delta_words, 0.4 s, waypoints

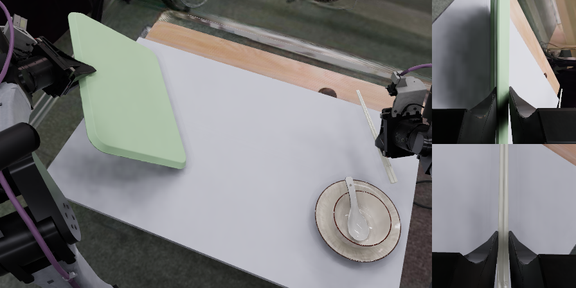R 369 743 411, -11 74 67, 99 0 16, 11. L -269 620 509, 33 51 79, 64 -74 21, 12. Camera 837, 0 88 48, 100 0 0

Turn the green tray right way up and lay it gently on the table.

R right 0 tipaway 0 close 11 L right 43 up 54 near 4 tipaway 3 cw 3 tipleft 19 close 12
